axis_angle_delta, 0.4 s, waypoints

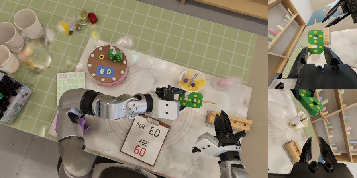R 267 -185 175, 90 32 -30, 40 -30 87, 17. L 278 -70 183, 44 -79 -42, -86 -24 -46, 40. Camera 78 9 924, 24 8 -97, 31 -95 0

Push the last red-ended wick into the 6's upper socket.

right position: -0.1 -2.8 -4.9; rotation: 0.81 0.27 -0.51 36.6; gripper: 1.8
left position: 0.2 0.3 -0.2; rotation: 0.28 0.33 0.90 0.9; gripper: 0.0
